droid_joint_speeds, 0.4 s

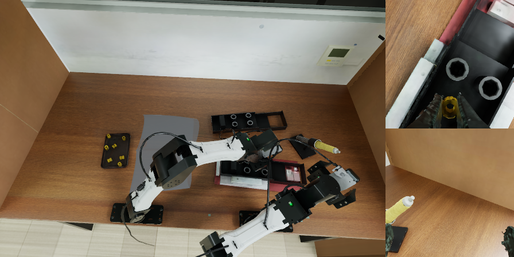R joints -60 11 21 -23 0 0, 114 -444 246, 48 -85 -21, -87 -50 1, 94. L joints -65 121 96 -34 0 0, 224 -230 112, 22 -47 -86, -90 -43 0, 15. Camera -145 38 925, 52 1 -85, 5 -100 2

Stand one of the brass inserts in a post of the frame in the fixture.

[0.00, 0.00, 0.00, 0.00, 0.00, 0.00, 0.00, -0.02, 0.16, 0.20, -0.06, 0.01, 0.00, 1.00]
